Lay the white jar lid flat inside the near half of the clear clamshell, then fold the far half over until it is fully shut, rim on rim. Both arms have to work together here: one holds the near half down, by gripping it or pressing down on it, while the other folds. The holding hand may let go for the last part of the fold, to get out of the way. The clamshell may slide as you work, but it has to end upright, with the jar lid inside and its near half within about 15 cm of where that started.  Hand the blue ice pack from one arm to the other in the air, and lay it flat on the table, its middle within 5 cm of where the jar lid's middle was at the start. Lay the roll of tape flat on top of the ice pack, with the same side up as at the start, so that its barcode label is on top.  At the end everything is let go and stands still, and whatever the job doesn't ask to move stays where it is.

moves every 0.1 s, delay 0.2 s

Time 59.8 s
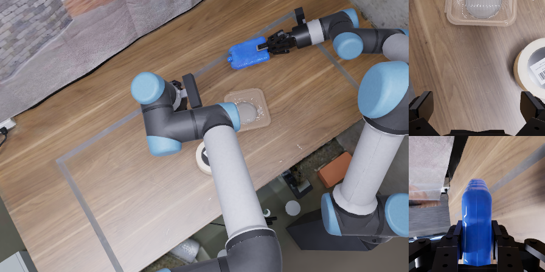C573 R551781415407534488534594505023 L487766351530594517528508404085

R548522533499510500490
R513505508
hold
hold
hold
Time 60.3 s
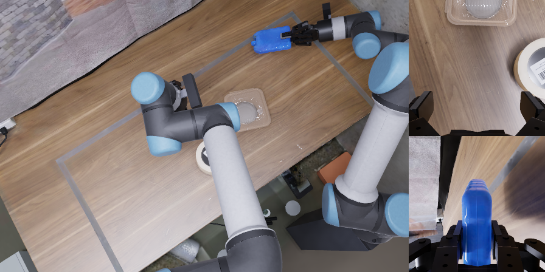C573 R570791429406534501534594500023 L487766351530594517528508404085

R501504500
R501507500
R500513500
R500515499
R500513499
R500511499
R501512499
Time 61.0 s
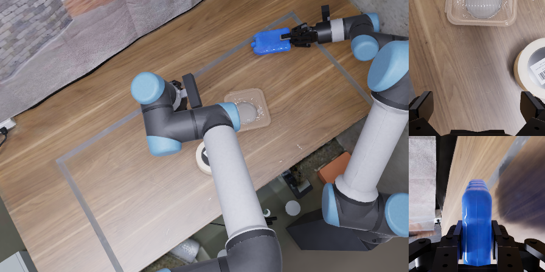C573 R570794430406534501534594500023 L487766351530594517528508404085

R500513499
R500511499
R500506500500500500526
R500504499500500500526
R500502499500500500526
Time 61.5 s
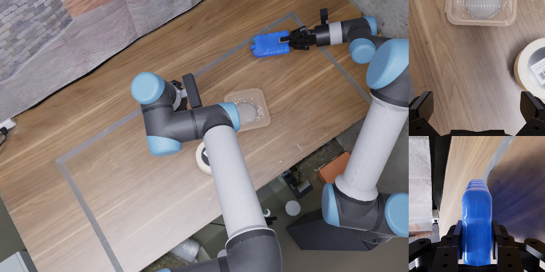C573 R570799429406534501534594500023 L487766351530594517528508404085

R500502499500500500519
R500501499500500500508
hold
hold
hold
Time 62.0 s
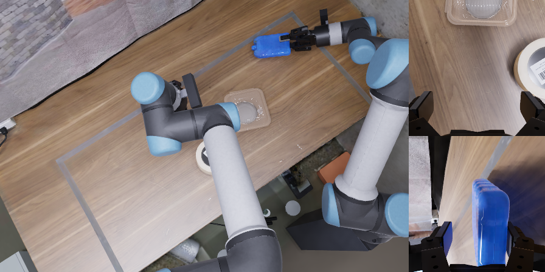C573 R570799429406534501534594500049 L487766351530594517528508404085

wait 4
R501502500500500495500
R501503500500500490500
R501504500500500483500
R500503500500500480500
R502502500500500481500
R504501500500500484500
R508499500500500491500
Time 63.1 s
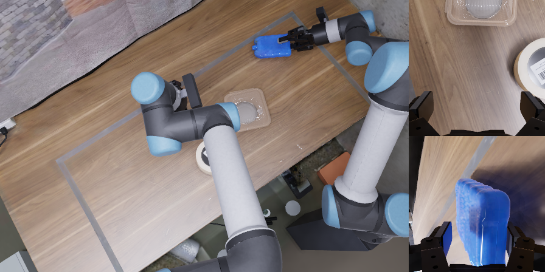C573 R571802429415553501553585499050 L487766351530594517528508404085

R510497501501500496500
R512496501
R513496501
R514495501
R514494501
